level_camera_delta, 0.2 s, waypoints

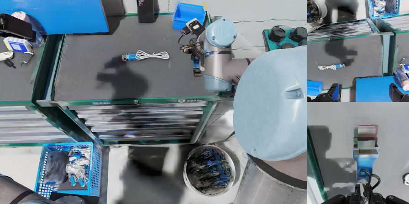R 147 696 564, -7 86 50, -100 -7 -2, 14. L -311 335 326, 7 88 48, -99 1 12, 88. Camera 751, -3 90 44, 100 4 0

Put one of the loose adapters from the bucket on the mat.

R500522498499500501486
